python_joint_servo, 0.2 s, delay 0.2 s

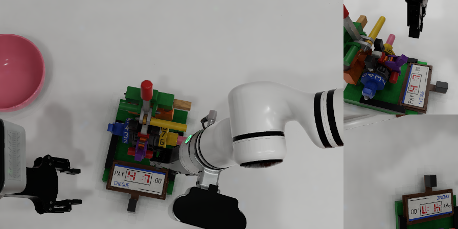R joints 80 84 14 95 -104 41 -71, 301 -2 128, 11 30 -95, 29 90 32, 25. L joints -31 -70 -36 -77 -124 48 -84, 285 157 107, 2 -63 -78, -100 1 -3, 45. Camera 102 9 1035, 30 -3 -95, -9 -100 0
right.servo_j([1.398, 1.469, 0.238, 1.660, -1.815, 0.722, -1.235])
right.gripper.move(0.025)
left.servo_j([-0.535, -1.229, -0.634, -1.336, -2.172, 0.836, -1.466])
left.gripper.move(0.045)

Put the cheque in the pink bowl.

right.servo_j([1.133, 1.206, 0.237, 1.796, -1.928, 0.422, -1.352])
right.gripper.move(0.024)
left.servo_j([-0.802, -1.392, -0.529, -1.160, -2.073, 0.911, -1.538])
